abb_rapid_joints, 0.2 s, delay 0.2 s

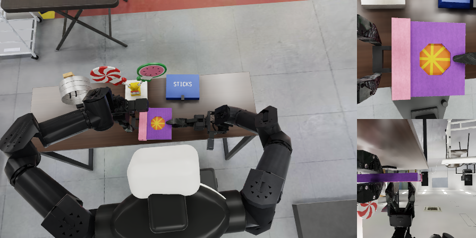R joints -60 -33 112 -59 48 -28 -61, 387 -9 96, 9 100 1, 0 -1 100, 15. L joints -85 48 -102 -114 27 55 -48, 403 150 105, -3 -18 -98, -99 10 1, 52. Camera 38 -32 1269, 30 -2 -95, -11 -99 -1
T_ROB_R: MoveAbsJ [-59.8,-33.4,112.2,-59.2,48.2,-28.1,-60.6], vmax, fine, tool0;
T_ROB_R: g_MoveTo 14.9;
T_ROB_L: MoveAbsJ [-84.9,48.3,-102.2,-114.0,27.2,55.3,-48.1], vmax, fine, tool0;
T_ROB_L: g_MoveTo 51.8;

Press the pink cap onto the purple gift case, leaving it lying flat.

T_ROB_R: MoveAbsJ [-59.8,-33.4,112.2,-59.2,48.2,-28.1,-60.7], vmax, fine, tool0;
T_ROB_R: g_MoveTo 0.0;
T_ROB_L: MoveAbsJ [-84.3,46.6,-101.4,-113.9,28.0,56.8,-47.2], vmax, fine, tool0;
T_ROB_L: g_MoveTo 10.7;
